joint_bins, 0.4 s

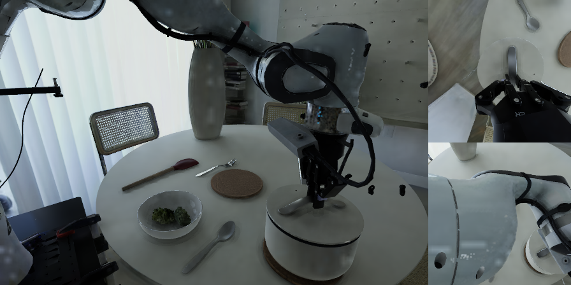R joints -18 34 -13 -92 9 125 -9, 609 -326 159, 0 0 -100, 42 91 0, 22. Camera 173 -576 487, 52 76 -39, 82 -57 -1

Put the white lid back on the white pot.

128 130 128 127 129 131 128 0
